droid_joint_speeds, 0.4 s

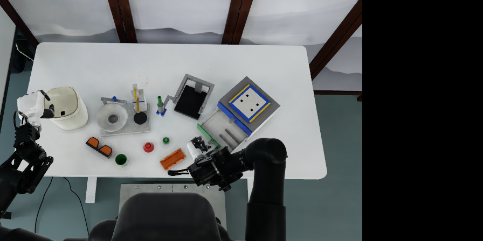R joints 89 -5 -42 97 -131 39 -15, 381 -180 41, 25 -75 -62, 22 66 -72, 30, tips -55 124 177, -62 178 194, -61 125 142, -81 131 131, -100 135 121. L joints -28 54 -52 -91 95 3 37, 505 414 186, 55 -33 -77, 82 40 41, 15, tips 44 114 194, 51 159 205, 49 121 147, 71 121 140, 92 120 134. Camera 59 -41 1165, 36 -1 -93, 0 -100 1

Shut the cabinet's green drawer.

[0.04, -0.09, -0.11, -0.09, -0.09, -0.20, 0.08, 0.61, 0.000, 0.000, 0.000, 0.000, 0.000, 0.000, 0.000, 0.000, 0.000, 0.000, 0.000, 0.000, 0.000, 0.000, 0.000, 0.00, 0.00, 0.00, 0.00, 0.00, 0.00, 0.00, 0.86, 0.000, 0.000, 0.000, 0.000, 0.000, 0.000, 0.000, 0.000, 0.000, 0.000, 0.000, 0.000, 0.000, 0.000, 0.000]
